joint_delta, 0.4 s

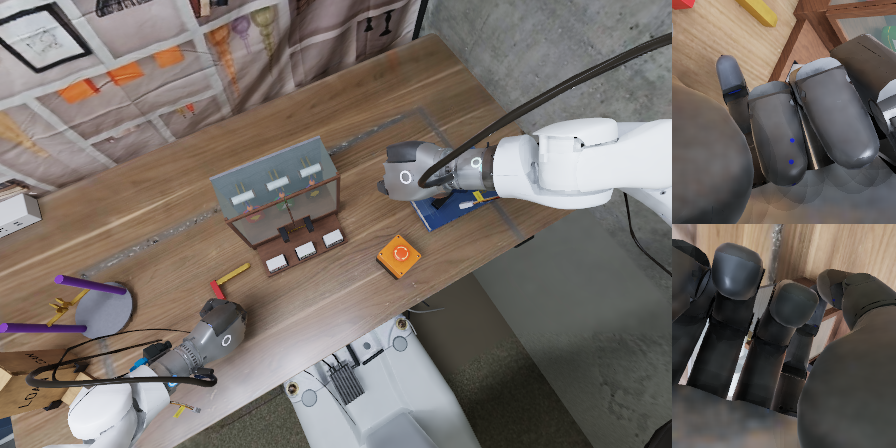R joints -25 -67 -19 -120 -45 46 48, 530 -230 253, 43 -38 -82, -67 -74 0, 0, tips -38 -155 231, -40 -161 231, -11 -127 172, 11 -127 167, 23 -134 139. L joints 39 58 26 -107 119 -50 30, 510 213 66, 76 12 -64, 10 -99 -6, 32, tips -73 144 220, -72 186 221, -32 148 128, -13 151 125, 2 166 111. Camera 351 12 776, 29 -16 -94, -47 -88 0

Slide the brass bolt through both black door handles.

Rt500500500i500499500 L485485518525522508515502t500500500i500500500l500500500
